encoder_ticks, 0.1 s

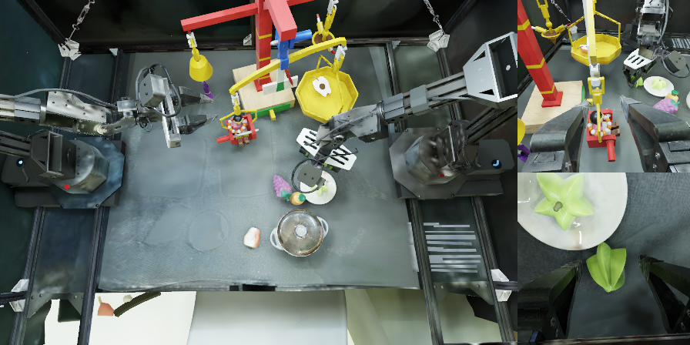R joints -4 5 42 0 41 -59, 23 -176 19, 0 2 -100, 56 83 1, 61. L joints 9 -24 62 -16 -24 14, 82 101 219, 24 -94 -25, -97 -25 0, 32. Camera -257 -3 828, 29 0 -96, -2 -100 0
1998,2108,2522,2048,2517,1375,61,2145,1771,2750,1862,1776,2211,32

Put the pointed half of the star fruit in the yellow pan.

2002,2109,2534,2049,2516,1378,20,2145,1771,2750,1862,1776,2211,32
